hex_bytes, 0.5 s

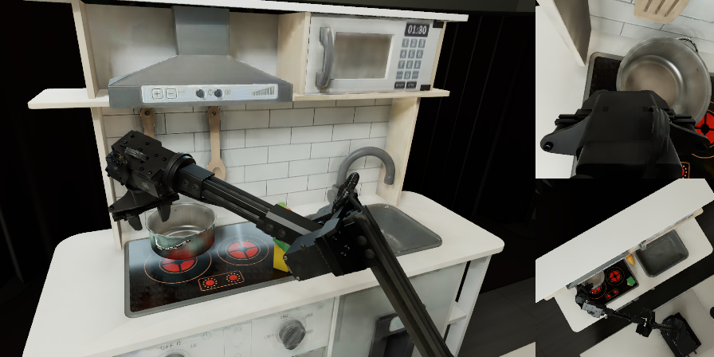R -179 272 477, -10 86 49, 87 -17 47, 30. Camera 356, 1 39 92, 100 -3 0

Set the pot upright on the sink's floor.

86B7A99C67F88008066F9
